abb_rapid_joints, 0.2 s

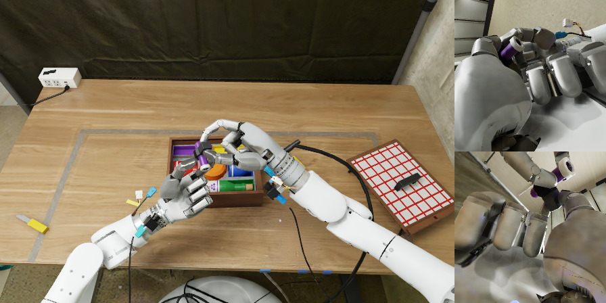R joints -39 -55 -49 -106 21 39 -3, 427 30 361, -24 97 -5, -95 -24 -19, 12, tips -59 -154 224, -57 -175 225, -31 -147 129, -10 -149 125, 9 -156 118. L joints 68 27 12 -109 -85 32 -32, 410 35 334, -7 -43 90, 36 -85 -38, 26, tips -51 147 218, -49 181 218, -20 149 122, 1 151 118, 20 157 110. Camera 26 -13 889, 59 0 -80, -1 -100 0
T_ROB_R: MoveAbsJ [-38.6,-55.4,-49.0,-106.4,21.3,38.7,-3.4], vmax, fine, tool0;
T_ROB_R: g_MoveTo 12.2;
T_ROB_R: Set_thumb [-59.1,-154.1,223.8];
T_ROB_R: Set_index [-56.8,-175.4,225.3];
T_ROB_R: Set_middle [-30.9,-146.8,129.4];
T_ROB_R: Set_ring [-10.0,-148.7,125.4];
T_ROB_R: Set_little [9.2,-155.6,117.6];
T_ROB_L: MoveAbsJ [68.4,26.8,11.6,-108.8,-84.7,32.2,-32.1], vmax, fine, tool0;
T_ROB_L: g_MoveTo 25.7;
T_ROB_L: Set_thumb [-50.8,146.5,217.5];
T_ROB_L: Set_index [-49.0,181.1,218.5];
T_ROB_L: Set_middle [-19.9,149.5,121.9];
T_ROB_L: Set_ring [0.9,151.3,118.1];
T_ROB_L: Set_little [20.3,156.8,109.6];

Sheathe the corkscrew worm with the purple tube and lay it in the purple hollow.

T_ROB_R: MoveAbsJ [-38.6,-55.4,-49.1,-106.3,21.3,38.8,-3.3], vmax, fine, tool0;
T_ROB_R: g_MoveTo 0.0;
T_ROB_R: Set_thumb [-59.2,-153.8,223.9];
T_ROB_R: Set_index [-56.8,-175.3,225.3];
T_ROB_R: Set_middle [-30.8,-146.7,129.5];
T_ROB_R: Set_little [9.2,-155.7,117.5];
T_ROB_L: MoveAbsJ [68.1,26.9,11.7,-108.5,-84.7,32.6,-32.4], vmax, fine, tool0;
T_ROB_L: g_MoveTo 0.0;
T_ROB_L: Set_thumb [-46.4,154.3,214.4];
T_ROB_L: Set_index [-47.1,176.2,217.0];
T_ROB_L: Set_middle [-20.0,149.5,121.8];
